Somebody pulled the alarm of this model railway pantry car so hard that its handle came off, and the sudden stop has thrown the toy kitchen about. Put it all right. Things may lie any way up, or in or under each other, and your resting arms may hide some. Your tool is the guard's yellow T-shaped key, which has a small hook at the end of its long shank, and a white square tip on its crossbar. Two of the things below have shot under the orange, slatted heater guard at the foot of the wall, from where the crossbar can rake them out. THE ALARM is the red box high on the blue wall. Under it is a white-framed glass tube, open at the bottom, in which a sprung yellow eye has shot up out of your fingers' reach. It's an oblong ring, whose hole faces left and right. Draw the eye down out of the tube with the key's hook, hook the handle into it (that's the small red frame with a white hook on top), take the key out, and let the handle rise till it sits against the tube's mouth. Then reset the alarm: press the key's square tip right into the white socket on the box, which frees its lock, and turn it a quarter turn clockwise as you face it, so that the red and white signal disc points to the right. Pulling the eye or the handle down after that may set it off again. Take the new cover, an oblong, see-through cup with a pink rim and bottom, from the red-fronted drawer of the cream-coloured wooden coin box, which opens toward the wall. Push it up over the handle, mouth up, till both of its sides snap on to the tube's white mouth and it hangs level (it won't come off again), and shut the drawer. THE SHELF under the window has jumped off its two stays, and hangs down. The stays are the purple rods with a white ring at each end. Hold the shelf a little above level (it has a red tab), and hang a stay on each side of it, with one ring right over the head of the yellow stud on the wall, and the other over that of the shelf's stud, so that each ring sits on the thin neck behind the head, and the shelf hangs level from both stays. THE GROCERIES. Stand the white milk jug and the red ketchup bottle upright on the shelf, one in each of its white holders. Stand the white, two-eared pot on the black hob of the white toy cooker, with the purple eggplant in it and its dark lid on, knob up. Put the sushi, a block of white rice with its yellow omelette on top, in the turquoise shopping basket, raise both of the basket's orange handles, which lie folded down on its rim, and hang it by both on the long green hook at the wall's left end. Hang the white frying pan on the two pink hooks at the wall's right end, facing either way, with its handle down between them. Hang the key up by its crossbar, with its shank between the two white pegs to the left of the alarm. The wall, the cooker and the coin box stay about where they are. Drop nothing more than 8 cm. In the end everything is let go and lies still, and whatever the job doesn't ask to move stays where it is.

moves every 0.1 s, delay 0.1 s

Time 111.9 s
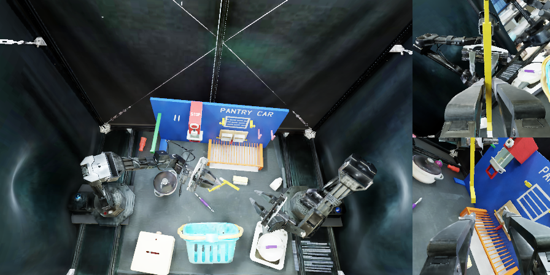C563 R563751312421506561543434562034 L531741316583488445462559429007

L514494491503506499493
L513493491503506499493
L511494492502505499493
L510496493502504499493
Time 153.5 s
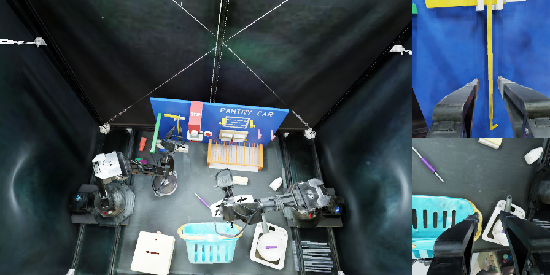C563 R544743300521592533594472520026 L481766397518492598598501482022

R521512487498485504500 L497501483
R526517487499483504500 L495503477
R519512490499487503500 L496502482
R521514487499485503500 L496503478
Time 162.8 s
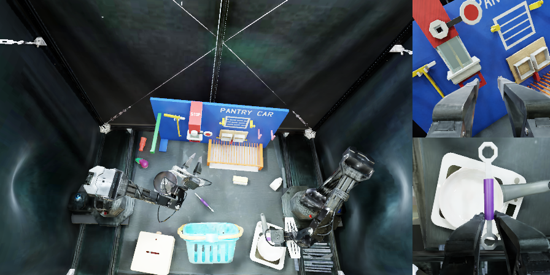C563 R592782272465594499501501600011 L508752354543488589584542465022

R485477518493505494491 L527490474503506507500
R480473524492507494491 L531489469504507508500
R484479517493506496491 L525491475502506505500
R485478517493505496491 L525492475502505505500
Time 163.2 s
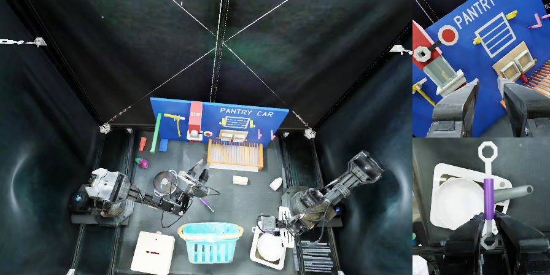C563 R587776280472596495507507599011 L516750346550490586576552462022

R484476518493504495491 L528493473503505507500
R479473525492507494491 L532492468503507508500
R483479518494506496491 L524493474502506505500
R484480517494505495491 L524494474502506505500
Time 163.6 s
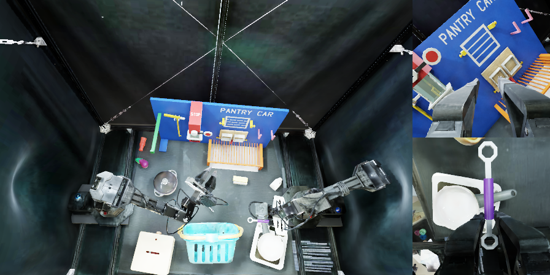C563 R581769289480597490516514598011 L526749337557492582566563460022

R482477519493503495491 L527495473503506506500
R478473525492506494491 L531495468503507508500
R483479519494505496491 L524495474502505505500
R484479518494504496491 L524495474501505505500
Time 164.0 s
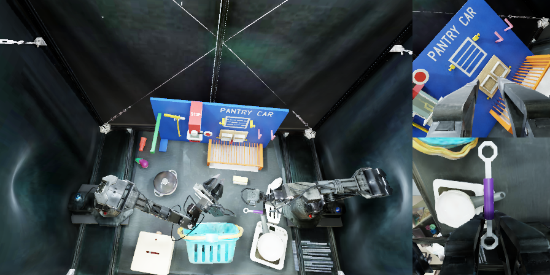C563 R576763297487598484523519596011 L534749328563495578556572459022

R482477519494503495491 L527496472502506506500
R479475524493505495491 L530497469502507507500
R483479519495504497491 L523495474502506505500
R485481515495503498491 L520494478501505503500
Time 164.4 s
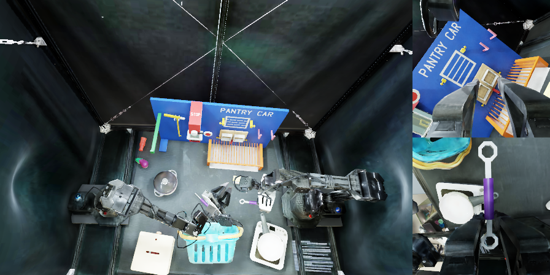C563 R571756305493597479529522593011 L542751320568499573546579459022

R486482512495502498491 L518494480501504503500
R487484512496502498491 L517494482501504502500
R489486510496502499491 L515493483500504501500
R490487508497501500491 L512493486500503501500
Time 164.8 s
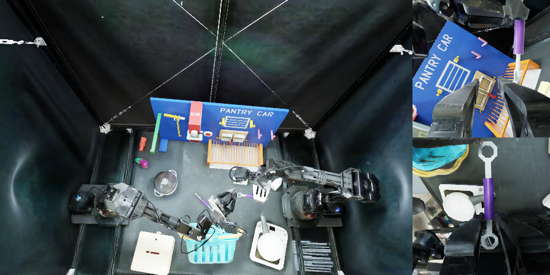C563 R568753310497597475533525591011 L548752315571501571539583460022

R491488506497501500491 L510492488
R492489505 L509492489499502500500
R492490504498500501491 L508491488
R492490504498500501491 L508490489499503499500
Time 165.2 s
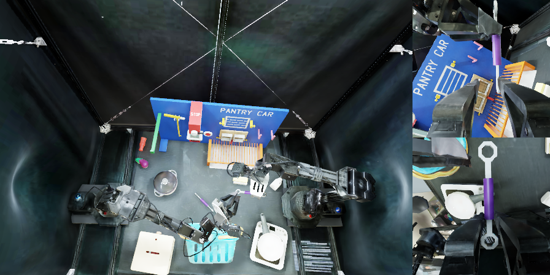C563 R566751312499596473535525590011 L550753312571503570536584460022

R492490505498500501491 L508491488500503499500
R493491503 L507490491
R495493500 L504490493
R496494499 L503489495498501498500
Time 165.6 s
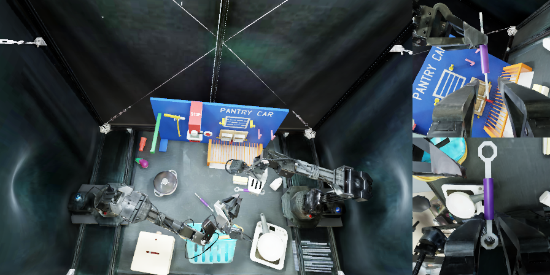C563 R565749314500596472537526589011 L552753311572503569534585461022

R496494498 L502490495
R496494498 L502489495498501497500
R496494498 L502489495499501497500
R497496499 L501491496
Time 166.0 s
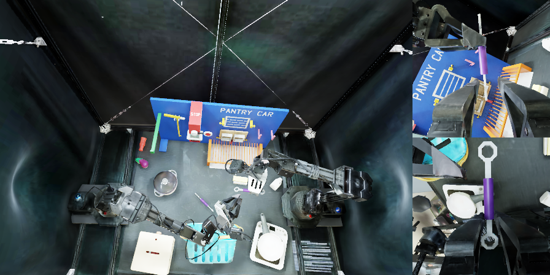C563 R565749314499596472536527589011 L552752310573503569534585460022

R499498499 L501493499
R499499500 L500494500
L500496500
L500496500
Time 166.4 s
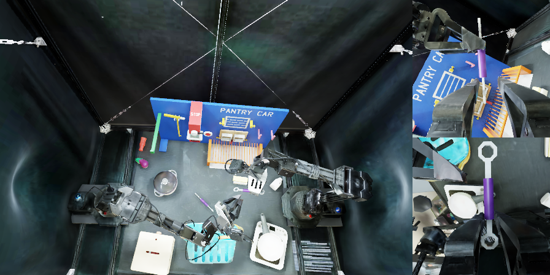C563 R564748313498596471535527590011 L553751309573503568534585460022

L500497500
L499497500
L499497500
L499497500
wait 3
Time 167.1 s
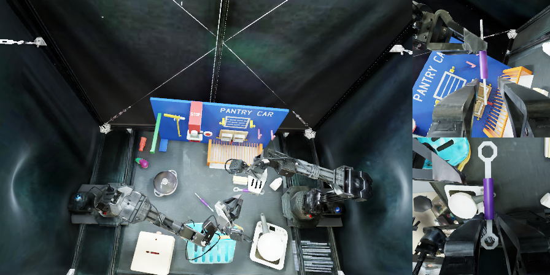C563 R564748313498596471535527590011 L552751309573503568535584459022

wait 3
L505500508498501499500
L510499513497502498500
L512498518496502498500
L508498517497500498500
L507498514
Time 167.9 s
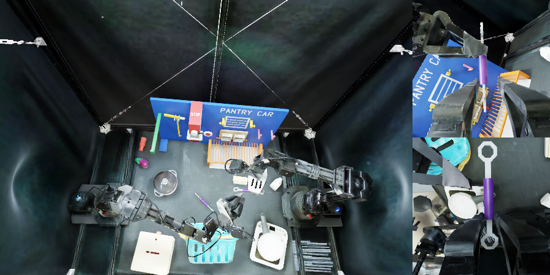C563 R564748313498596471535527590011 L555751312575504566535582456022

L508499510
L508499508
L508502510
L507506510
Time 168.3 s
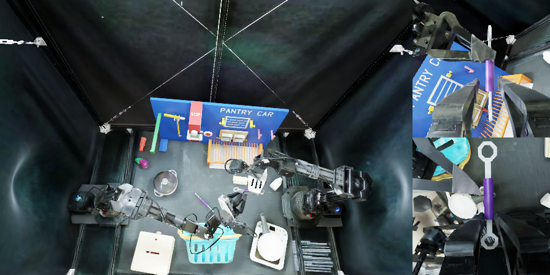C563 R564748313498596471535527590011 L557748314575503566538580454022

L508509509
L509509508
L508510508
L505509507
